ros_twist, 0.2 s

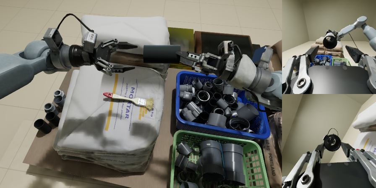R 485 -62 677, 19 98 9, 51 -2 -86, 54. L 472 67 668, 7 -100 6, -100 -7 0, 86. Camera 110 -5 1036, 53 8 -84, 14 -99 0

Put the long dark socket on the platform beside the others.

right_twist: {linear: {x: 0.000, y: 0.000, z: 0.002}, angular: {x: 0.00, y: 0.00, z: 0.00}}
right_gripper: {position: 0.012}
left_twist: {linear: {x: 0.002, y: -0.002, z: 0.000}, angular: {x: 0.00, y: 0.01, z: 0.00}}
left_gripper: {position: 0.086}
